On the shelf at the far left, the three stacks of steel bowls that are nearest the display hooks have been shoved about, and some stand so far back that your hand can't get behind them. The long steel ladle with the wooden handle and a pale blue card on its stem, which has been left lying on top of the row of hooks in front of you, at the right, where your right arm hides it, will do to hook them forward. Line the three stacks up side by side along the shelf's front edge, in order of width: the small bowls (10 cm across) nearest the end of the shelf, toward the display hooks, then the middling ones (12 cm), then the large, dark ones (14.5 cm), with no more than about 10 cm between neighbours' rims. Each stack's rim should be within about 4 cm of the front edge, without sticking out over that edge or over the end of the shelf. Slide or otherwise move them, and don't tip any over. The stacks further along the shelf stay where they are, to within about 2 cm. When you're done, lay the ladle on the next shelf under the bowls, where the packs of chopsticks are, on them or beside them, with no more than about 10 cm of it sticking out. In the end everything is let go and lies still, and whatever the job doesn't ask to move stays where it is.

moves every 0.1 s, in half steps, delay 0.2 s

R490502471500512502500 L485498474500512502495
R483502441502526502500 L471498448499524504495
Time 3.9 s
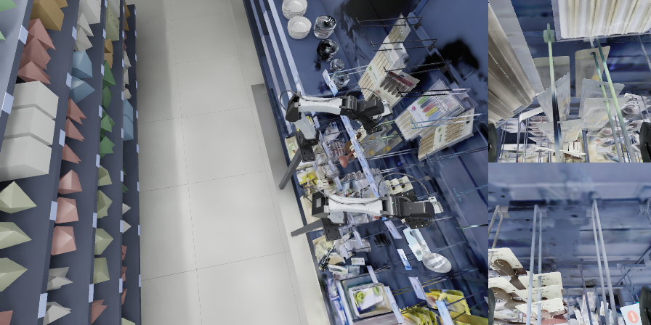C567 R689746299583554514516501401098 L668748409581557515517501401098

R478504434501530504500 L464496441499528504500
R472504432501532504500 L463492436499530504495
R468504431501532504500 L466492433499532504495
R466504423501536504500 L470488424497536503492
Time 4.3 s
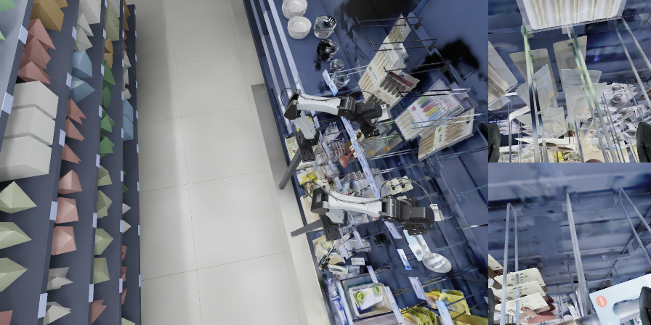C567 R688747290583555503503501400098 L665748401581558505505502400093

R465506418501538504500 L475486421497536503494
R465506420501538504500 L482484418497534503491
R462504422501538504500 L489486413499534504494
R464502430501534504500 L495488413499534504492
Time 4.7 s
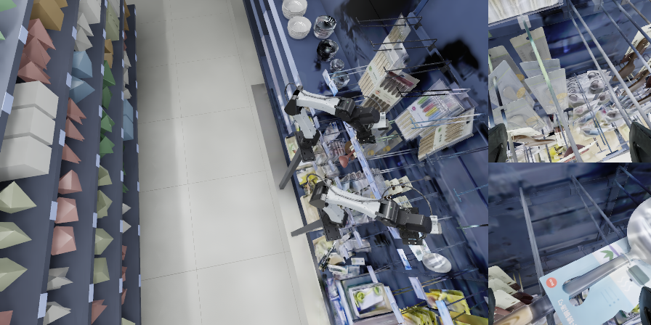C567 R682748275581557484480501402098 L660748387579560487482501402082

R468500440502530502500 L499490412499532504495
R473496449502526502500 L501488414500532502500
R473494449500524500500 L504482411498532500494
R473494447500524500500 L507476407497532497494
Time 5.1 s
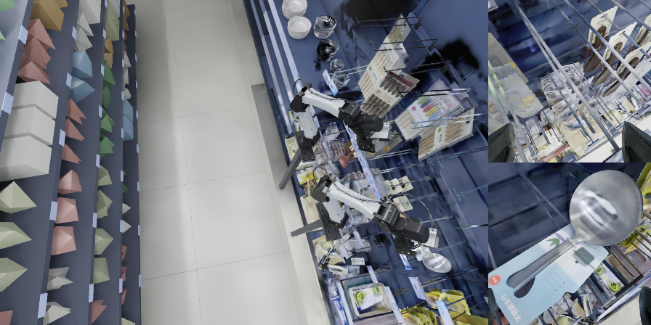C567 R677749264576558471464501407098 L660749374573564476467502406074

R475494447500524502500 L509476406497532497500
R476492450500522502500 L511480404497532495494
R475490447500524500500 L512480402497532495494
R475490449498524500500 L511478404495532495500
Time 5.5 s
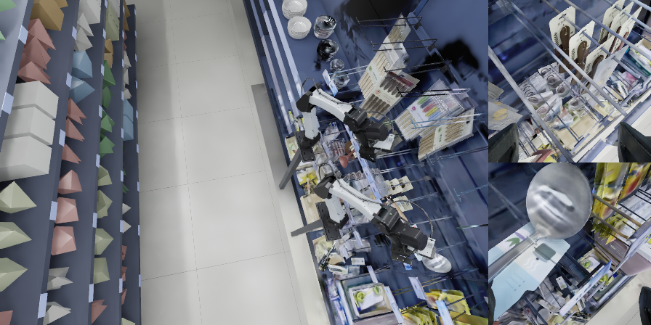C567 R672750254569560460449501414098 L660749359565567465450502413066

R473488447498524500500 L512478400495532495495
R473486447498524500500 L513478398493532494495
R473484445498524498500 L512480400493532494500
R467486435497528497500 L517482399493532494494
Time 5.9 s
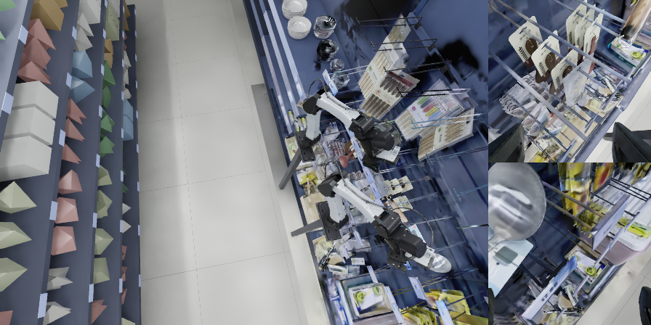C567 R668751247563562453440501420098 L661749347559568457439503421060

R463486426496530499500 L518482400494532492494
R460482421494532499500 L518482400494532492500
R459480417495532497500 L522486400493534494495
R457480417493532496500 L526490401493536494495
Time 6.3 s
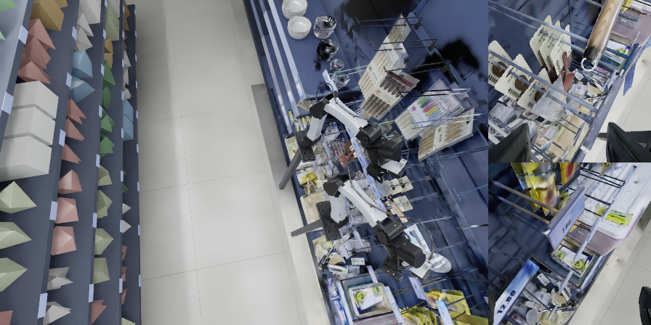C567 R661753235552565445426501432098 L664750331551568448427503432053

R457480417493532496500 L530492404493536494500
R455478416493530496500 L537498408491538496494
R457478419493530496500 L543502417491538496494
R459478425490526498500 L546502430490534498500
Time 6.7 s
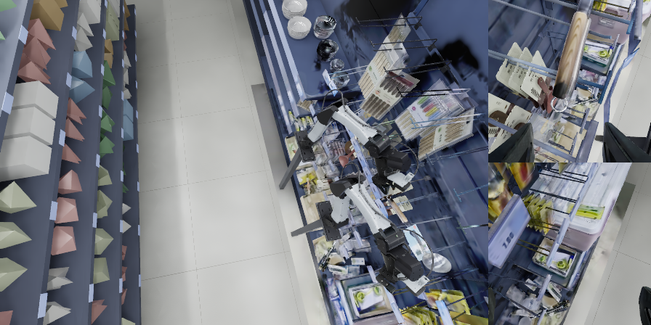C567 R654754223541567438416501446098 L668752316542568440417502444046

R470478442490520498500 L541498446491528496500
R474478451490518498500 L528494459491524496494
R479476456491514496500 L519490469491518496494
R481476459491514496500 L517488477493514496500
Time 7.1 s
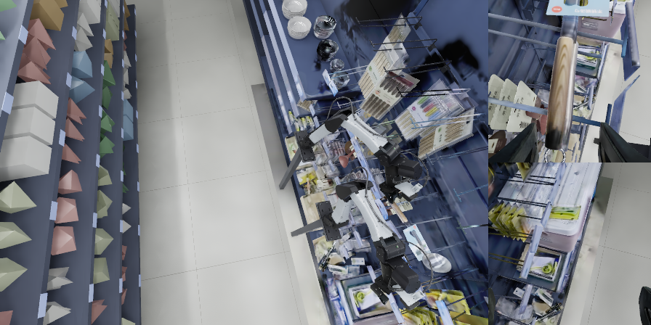C567 R648755214533567433410501457098 L674755309534568435411500455042

R482478461493512496500 L519490480493510496500
R487478468492510498500 L518492482493510496500
R490476471492508498500 L518496486494508499500
R490478473492508498500 L520494486494508499500
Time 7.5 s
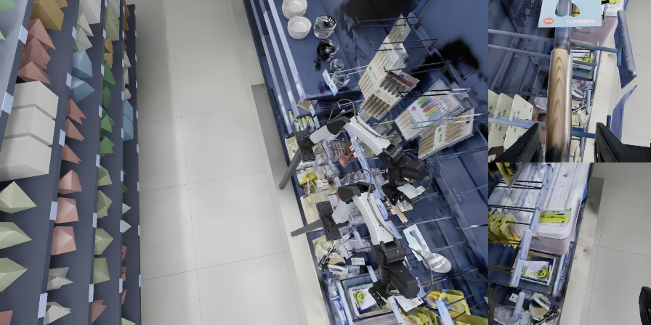C567 R644755209529567431407501462098 L675755306530567432408500460038

R490478473493508496500 L520494486494506499500
R490480473493508496500 L518496486494506499500
R493480478492506498500 L513496489496506499500
R498478483492504498500 L512496490497504497500
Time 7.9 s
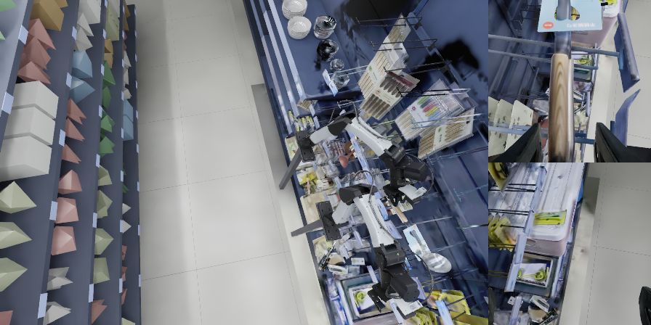C567 R643755207527567431406501465098 L676756305528567431407500462038

R499476485492502498500 L512494492
R501476488492502498500 L512494494
R501478488492502498500 L512494494
R501480488492502498500 L512494494
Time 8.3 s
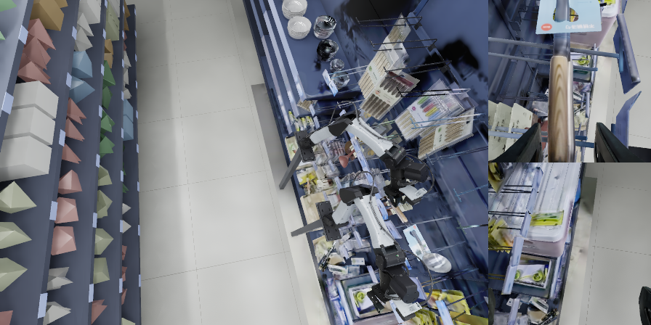C567 R642755206526566430406501466098 L676756304527566430407500463038

R500484490492502498500 L509496496
R502488492 L507498495
R501494496 L503496497
L501496496
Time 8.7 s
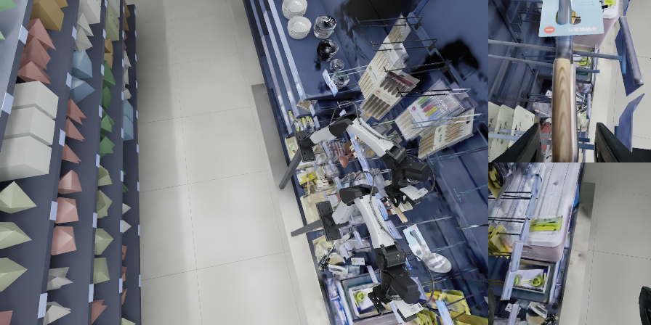C567 R642753205526564428406501467098 L678756304527566430407500464038

L500496498
hold
hold
hold
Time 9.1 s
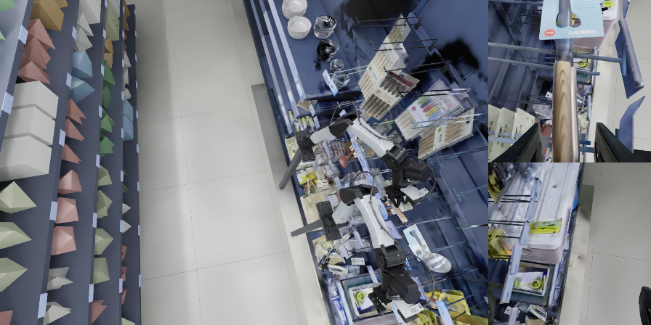C567 R642752204526564427405501467098 L678755304527565429407500464038

hold
L512522484502498502500
L524544468505496503500
L526550467507496504500
L521558470507496504500
L513552478506494501500
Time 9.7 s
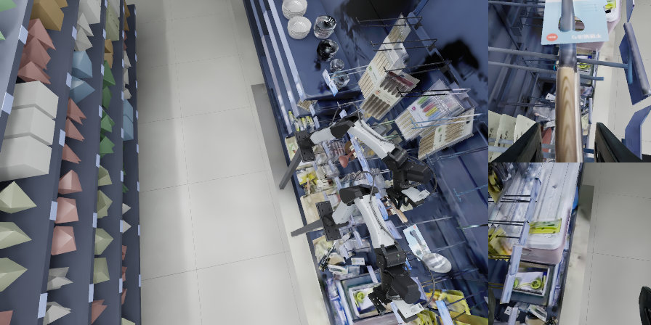C567 R642752204526564427405501467098 L681759300527566430407500464038

L511540480
L508542481
L504550484
L501552488503496503500
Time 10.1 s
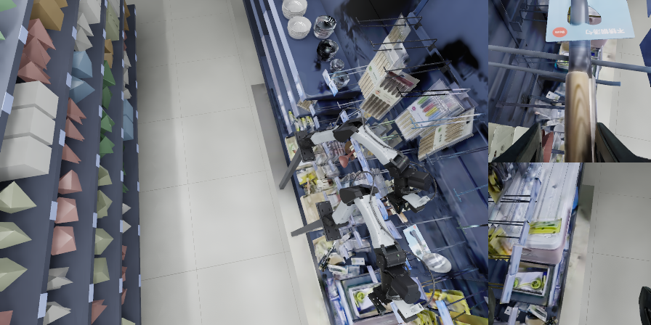C567 R642752204526564427405501467098 L684764298528566430407500463038

L498542491503496503500
L497530495
L495522497
L494522499505496503500
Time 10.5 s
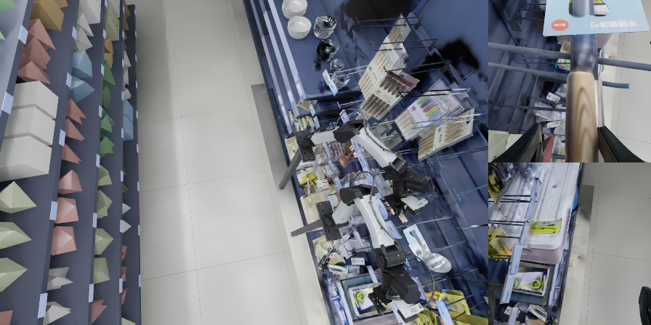C567 R642752204526564427405501467098 L685768296528566430407500463038

L492524500505496503463
L494522501505498503463
L497518503505498503482
L495518503505498505482
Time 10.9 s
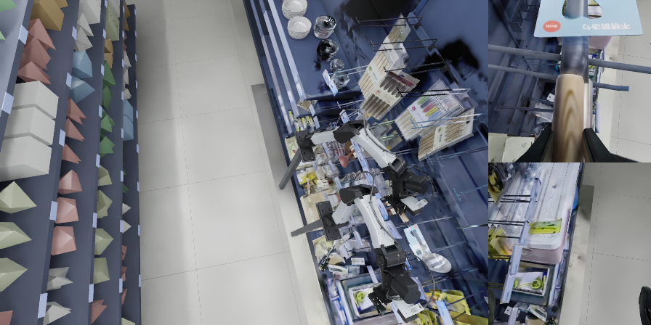C567 R642752204526564427405501467098 L684768296529566430407501462019

L495518503505498505482
L495494503505500505490
L495470503505500505490
L496444501502500502490
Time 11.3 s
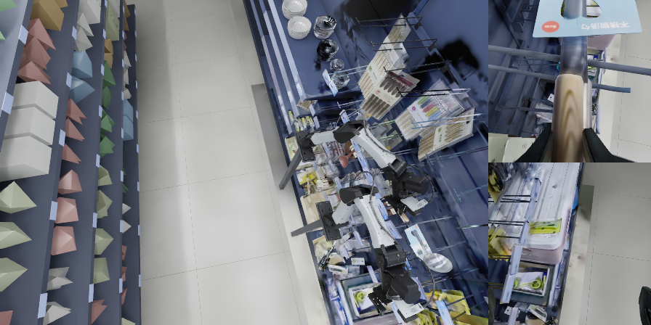C567 R642752204526564427405501467098 L685768296530566431408501461019

L496422501498500500490
L493384503481502492490
L494346499467502484490
L498356498465502482490
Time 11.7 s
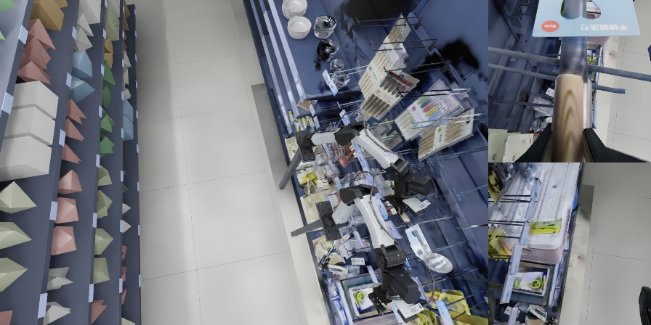C567 R642752204526564427405501467098 L684766296528569433408499461019

L480344514462504479490
L478344514462506477490
L479350510464506478490
L474346517461508475490
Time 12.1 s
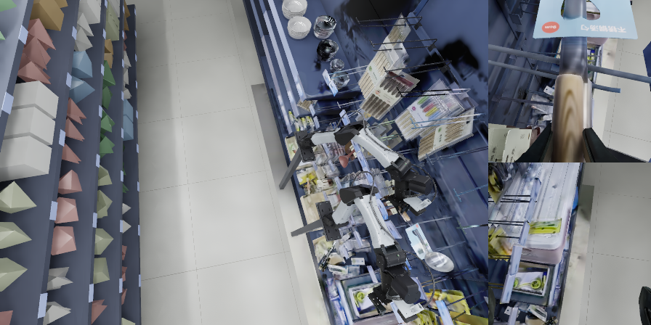C567 R642752204526564427405501467098 L682763298528569433409497459019

L465354529461506475490
L445366545463510475490
L458362530461510473490
L455360527460512470490
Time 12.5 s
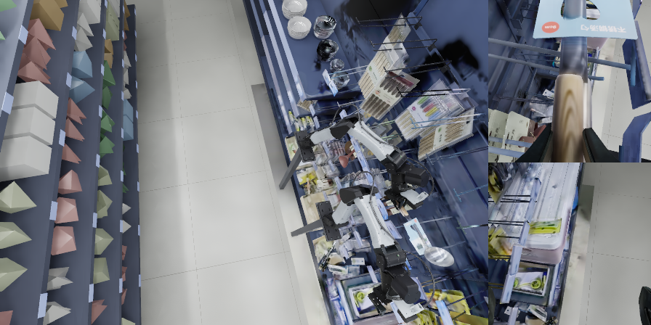C567 R642752204526563427405501467098 L676759304529567431409496459019

L455368525462512469490
L442382538464514467490
L438382548463514465490
L440378548459516462490
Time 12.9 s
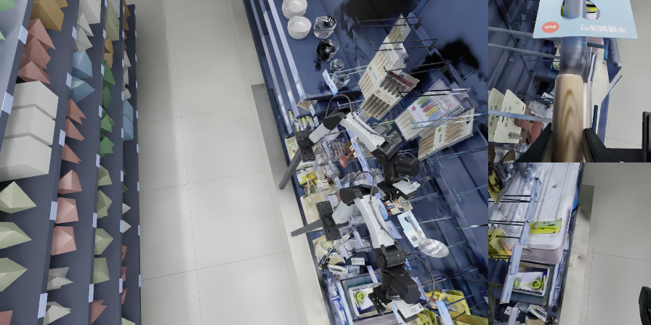C567 R642752204526563427405501467098 L669755311530562428408497460019

L438374546456518457490
L439374544453518455490
L439380544453518455490
L442382546449518452490
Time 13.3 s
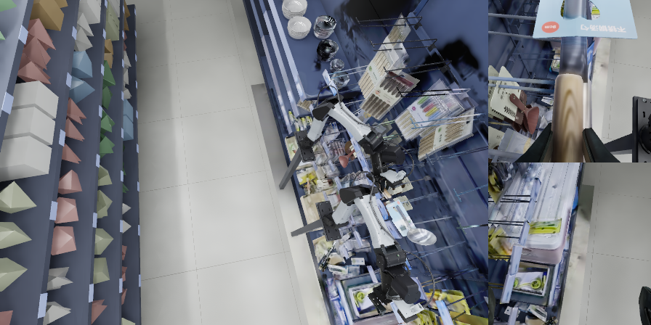C567 R642752204526563427405501467098 L659753321531556423407501463019

L443382551447518451490
L448384550445516451490
L452382557444512448490
L456382558442512446490
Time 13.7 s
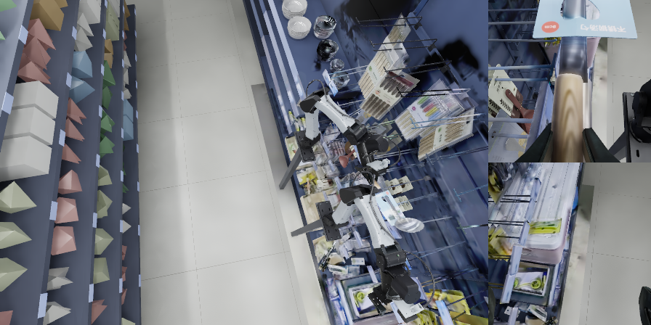C567 R642752204526563427405501467098 L649752331532543416406506467019

L457382564439510443490
L456378568437508441490
L456372570434504438490
L456364570434502440490
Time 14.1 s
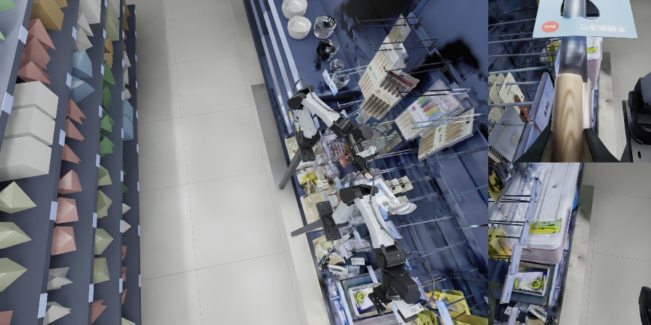C567 R642752204526563427405501467098 L644750341537523410407513465019

L458352570431500441490
L466364550445502451490
L463364553447500451490
L460364561447498451490
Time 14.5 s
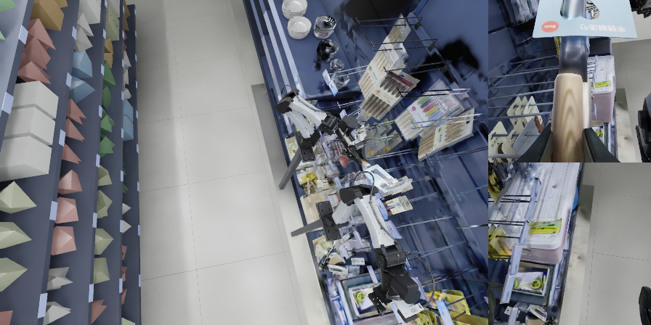C567 R642752204526563427405501467098 L641743351543495410411519457019

L462368578443490452490
L461374573448492456490
L455376564455494455490
L453394543466498460490
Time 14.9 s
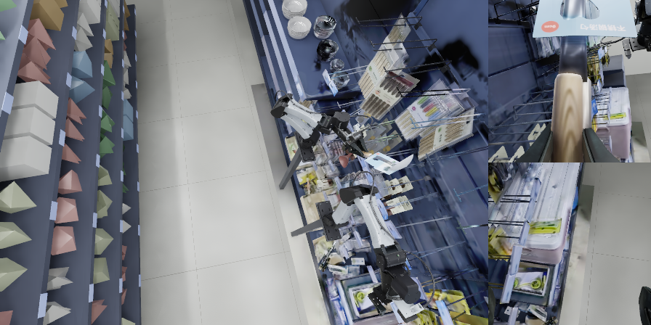C567 R642752204526563427405501467098 L641734359546473415416519448019

L459420528478500468490
L465436521485502474490
L467444519489500477490
L469448518489500477490
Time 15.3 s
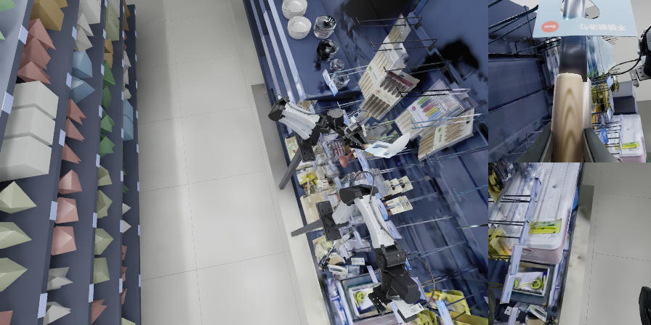C567 R642752204526563427405501467098 L639728362544462419418520446019

L471450518490498479490
L474454517492498482490
L481466512495500487490
L490476506496500491490
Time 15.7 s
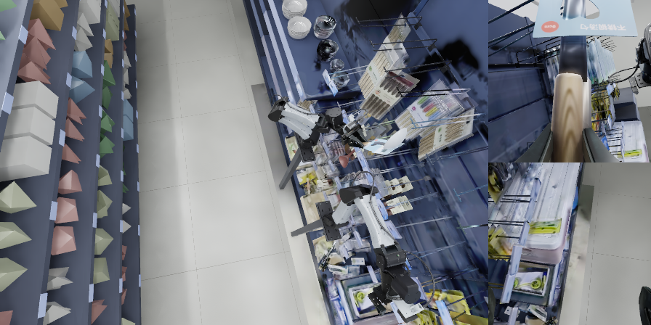C567 R642752204526563427405501467098 L637725363542458420419522446019

L495484503
L498492500
hold
L505504497
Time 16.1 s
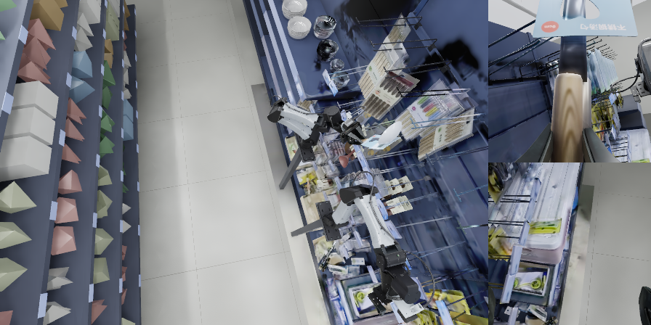C567 R642752204526563427405501467098 L634720365539453421421526445019

L505506497
L505506497
L502504498
L502504498
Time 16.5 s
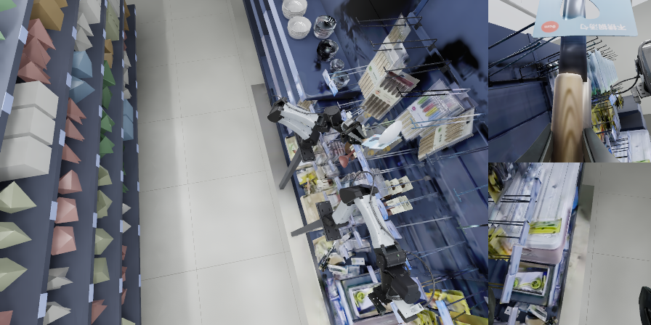C567 R642752204526564427405501467098 L635720365539453421420526445019

L502504498
L502504498
L502504500
L502504500
L501490515492496498490
L497478530485494495490
L492458556470488487490
L485444577459484483490
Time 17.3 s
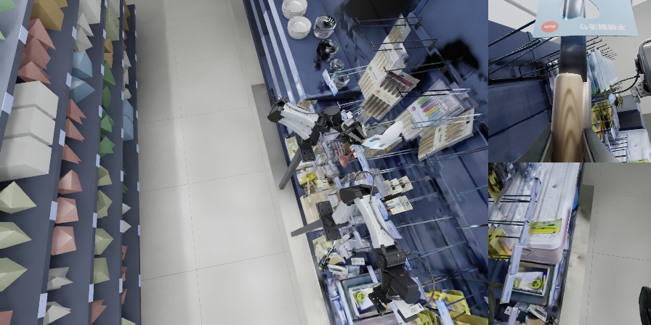C567 R642752204526564427405501467098 L635720365540453421420524445019

L476434587453484479490
L471426592450486476490
L471428592448486478490
L472438588449490480490
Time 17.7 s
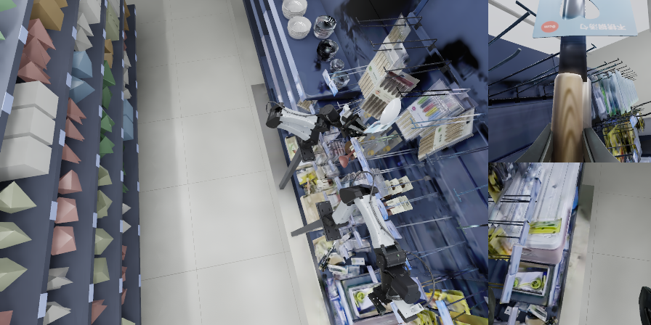C567 R642752204526564427405501467098 L634711378543436437429519432019

L478458589450490485490
L485472593451488489490
L491488594450490495490
L495496595449490497490
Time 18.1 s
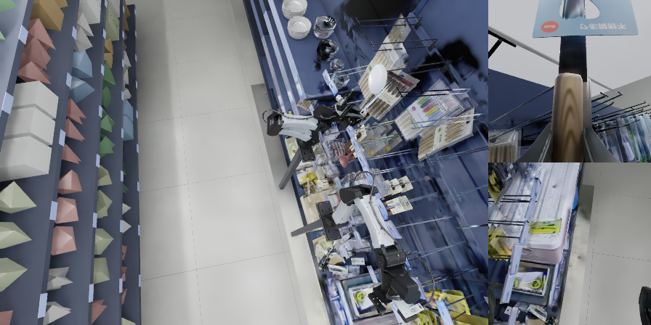C567 R642752204526564427405501467098 L630702389539420455436512424019

L498506598451492499490
L504512601451492501490
L504516601450492503490
L502516599450496503490
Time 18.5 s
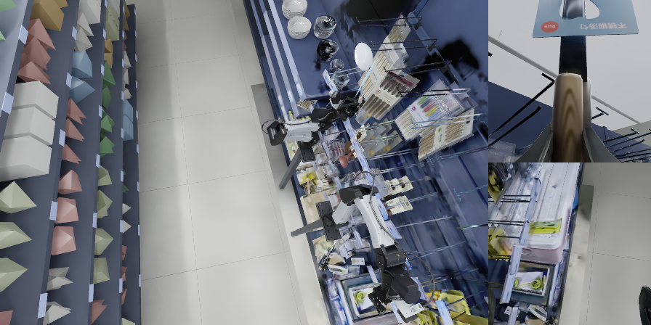C567 R642752204526564427405501467098 L626699405536409480446497416019

L506520600452496504490
L508524602452496506490
L514532604454498506490
L518536604453498508490
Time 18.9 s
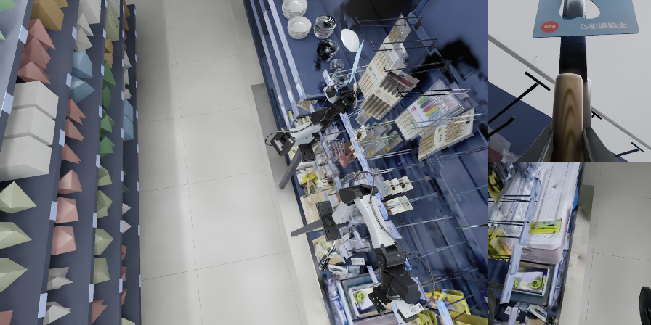C567 R642752204525564427405501467098 L623698417533406501450482415019

L523542608452500512490
L523546608452500512490
L522550610452500512490
L521550609452502512490
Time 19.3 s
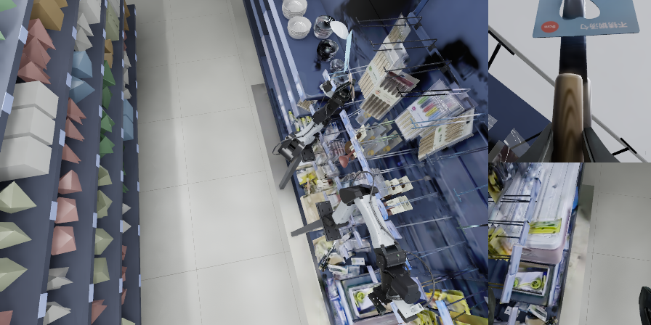C567 R642752204525564427405501467098 L622700433531408524454463419019

L518550604455502510490
L516548602457502511490
L513542595461504510490
L513536589463504510490
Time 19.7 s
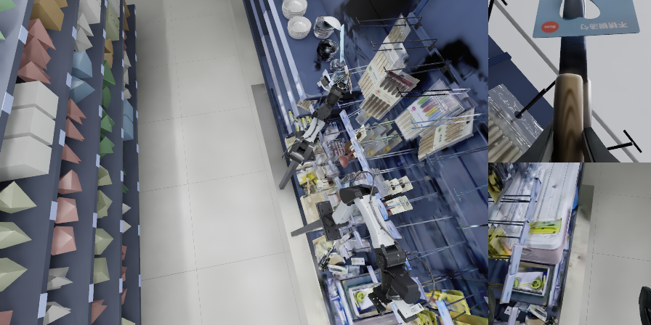C567 R642752204525564427405501467098 L623707449533417545457444429019

L512528583467508511490
L518524576471512512490
L519520572473512512490
L525522571472516514490
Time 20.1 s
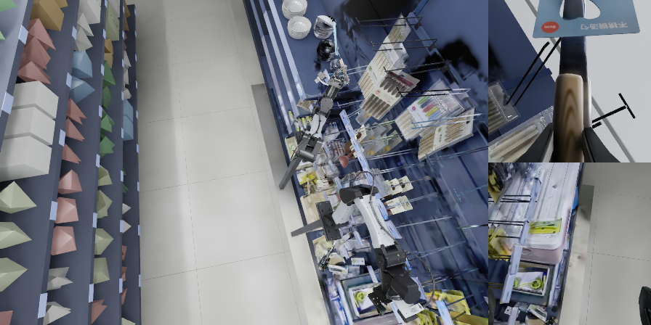C567 R642752204525564427405501467098 L623712464533428561459431441019

L525520571472518516490
L524518567476518515490
L524514565478518516490
L529514564478520516490
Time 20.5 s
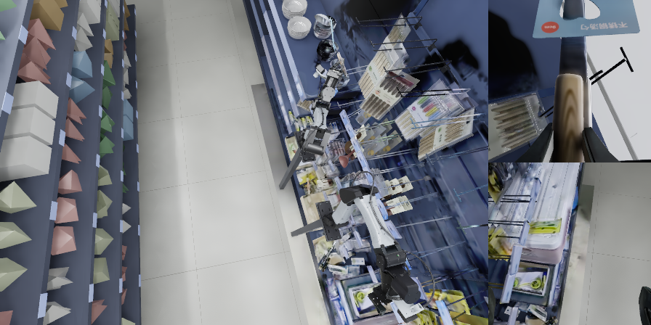C567 R642752204525564427405501467098 L625719481539446574460417461019

L527512561478522516490
L525510563480522514490
L525512563480524514490
L525512561480524514490
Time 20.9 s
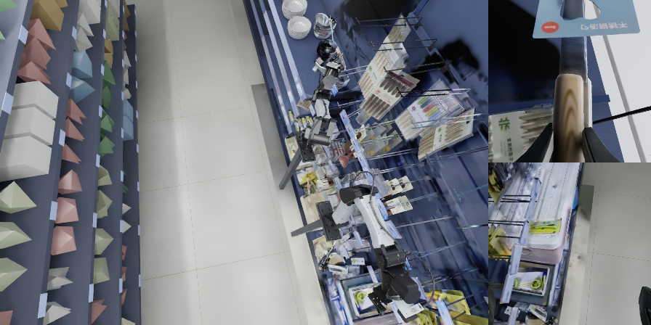C567 R642752204525564427405501467098 L628723494547462579461410479019

L525514561480526514490
L525514561482526514490
L523514561485526513490
L523518561485526513490
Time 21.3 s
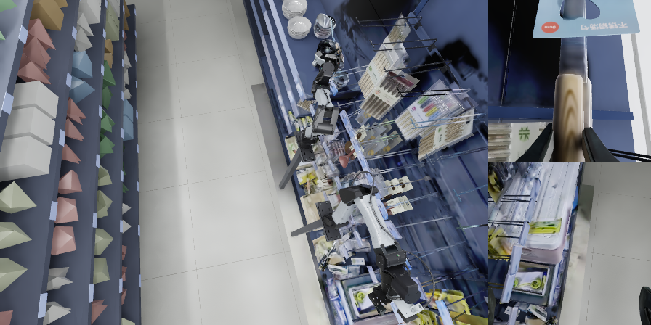C567 R642752204525564427405501467098 L630728506555475580463407496019

L521520560485528511490
L520516558485528511490
L519518560486528509490
L520520558486528509490
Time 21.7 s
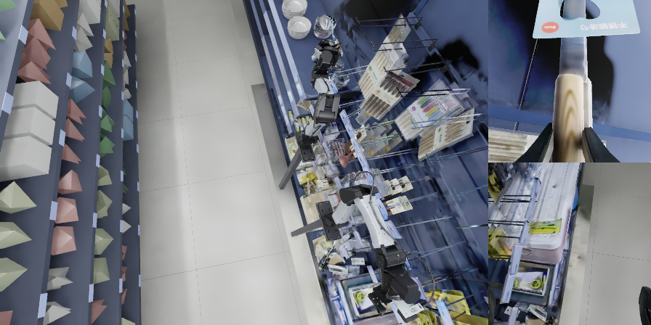C567 R642752204525564427405501467098 L633734518564489576467407515019

L520522556488528508490
L518526557487530505490
L515530559487530505490
L514530556487530505490
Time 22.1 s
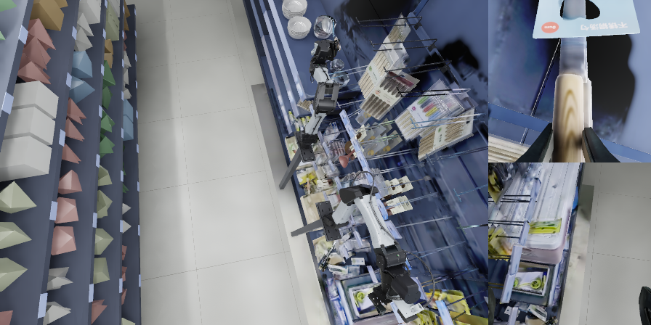C567 R642752204525564427405501467098 L636740530572501569471409531019

L514532554487530503490
L515534553487532503490
L515536553489530502490
L513542550490530500490
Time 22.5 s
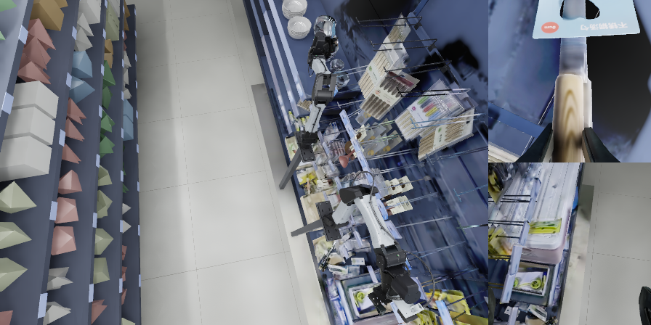C567 R642752204525564427405501467098 L638746542580509560476414545019

L511544543490530500490
L510538537492528498490
L506528526494524499490
L505522515498522500490
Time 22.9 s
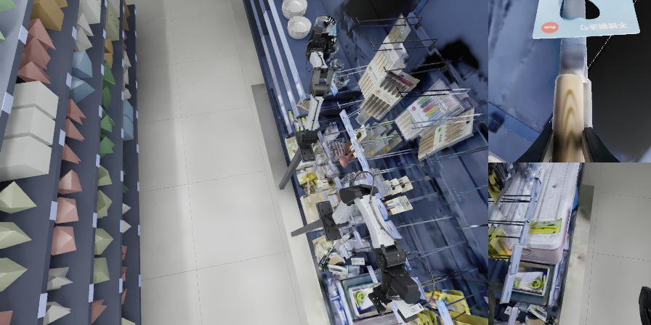C567 R642752204525564427405501467098 L641754553586513550480420557019

L502514509500520498490
L501512506504518499490
L499512504504516499490
L499512504504514499490
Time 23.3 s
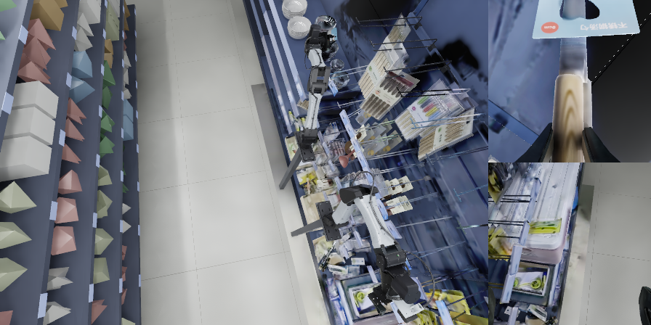C567 R642752204525564427405501467098 L642759558589515543482425563019

L497510503504514499490
L498508502507514497490
L498508502507514497490
L498506500507514497490
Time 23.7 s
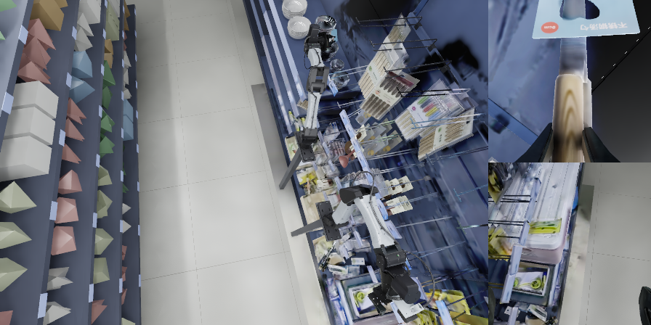C567 R642752204525564427405501467098 L643761560590516540484427566019

L497502497509512498490
L495498493508510500490
L494494490508510500490
L494494490508510500490
